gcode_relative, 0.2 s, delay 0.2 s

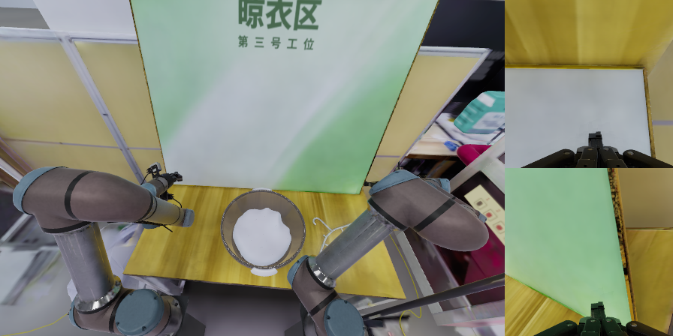R 628 -632 113, 49 64 -59, 49 -77 -41, 0. L 613 410 136, 85 0 -53, 0 100 0, 0. Camera -81 -21 942, 69 2 -72, 5 -100 2

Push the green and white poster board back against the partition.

T1 G91 G1 X4.8 Y9.1 Z1.5 A0.6 B0.9 C-5.1 S0.1
T2 G91 G1 X7.2 Y0.8 Z-4.5 A0.0 B-0.5 C0.0 S0.2
